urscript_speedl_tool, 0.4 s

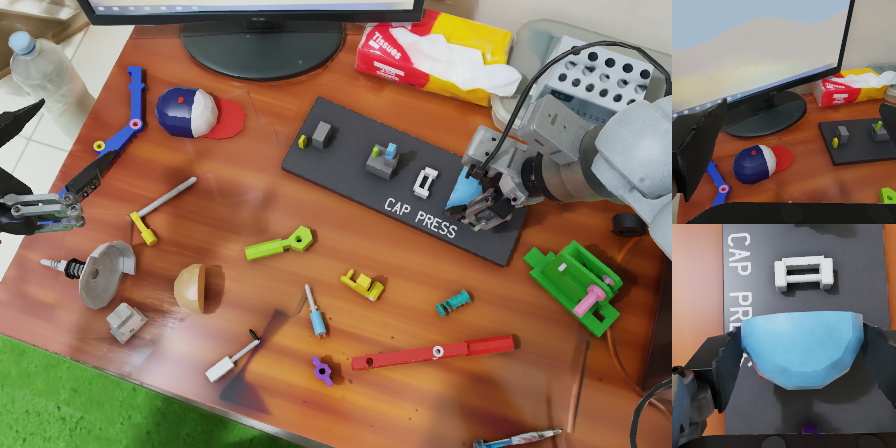R 161 795 301, -45 87 20, 44 2 90, 64. L -252 558 280, 54 25 80, 83 -2 -56, 92. Camera 842, 0 95 31, 100 0 0

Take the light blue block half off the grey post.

speedl(in_tool([-0.003, 0.000, 0.009, 0.00, 0.00, 0.00]), a=5) # right
rq_move(190) # right
speedl(in_tool([0.000, 0.000, 0.000, 0.00, 0.00, 0.00]), a=5) # left
rq_move(0) # left
